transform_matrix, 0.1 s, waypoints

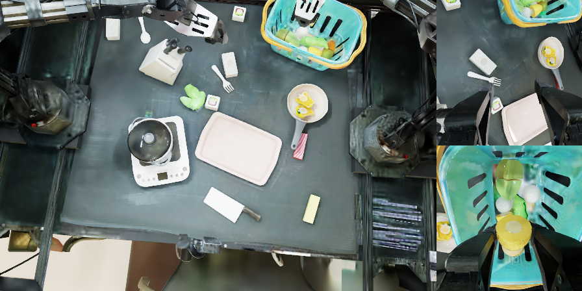R 289 -209 146, -1 0 -100, 94 -33 -1, 33. L 174 22 220, 21 -57 -79, -46 -77 44, 51. Camera -247 -15 953, 21 1 -98, 9 -100 1
right matrix: 0.333 0.943 -0.011 0.289 0.943 -0.333 -0.003 -0.209 -0.007 -0.010 -1.000 0.146; gripper: 0.033
left matrix: 0.862 -0.463 0.205 0.174 -0.278 -0.772 -0.572 0.022 0.423 0.436 -0.794 0.220; gripper: 0.051

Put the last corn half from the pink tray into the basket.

right matrix: 0.324 0.946 -0.001 0.299 0.946 -0.324 -0.001 -0.212 -0.002 -0.001 -1.000 0.112; gripper: 0.000
left matrix: 0.906 -0.351 0.235 0.192 -0.187 -0.832 -0.522 0.010 0.379 0.429 -0.820 0.220; gripper: 0.049
